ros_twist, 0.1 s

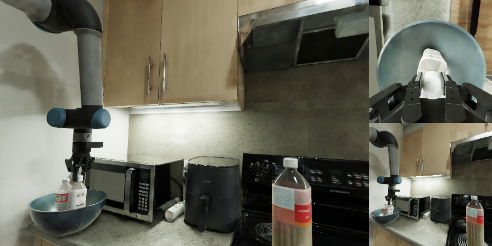R 558 233 225, 0 0 -100, -100 0 0, 29. Camera -27 -488 412, 93 37 8, 36 -93 3

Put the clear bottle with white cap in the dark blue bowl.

twist: {linear: {x: 0.000, y: -0.005, z: 0.013}, angular: {x: 0.00, y: 0.00, z: 0.00}}
gripper: {position: 0.000}
